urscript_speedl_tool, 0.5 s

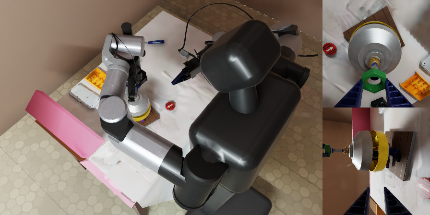R 51 1000 720, -85 33 -41, 22 93 29, 22. L -126 914 622, 0 100 0, -100 0 -9, 33. Camera 1153, -1 86 50, 100 1 0

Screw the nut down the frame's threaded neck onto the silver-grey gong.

speedl(in_tool([0.000, 0.000, 0.000, 0.00, 0.00, 0.00]), a=5) # right
rq_move(201) # right
speedl(in_tool([-0.003, 0.000, 0.019, 0.00, 0.04, 0.00]), a=5) # left
rq_move(255) # left
